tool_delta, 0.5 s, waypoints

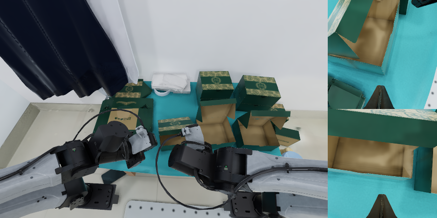R 75 528 175, -15 79 59, 97 -1 26, 0. L -65 523 181, 67 67 32, 37 8 -93, 0. Camera 623, -2 83 55, 100 3 0

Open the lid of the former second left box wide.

R509503504500501500500 L524498542499500501500
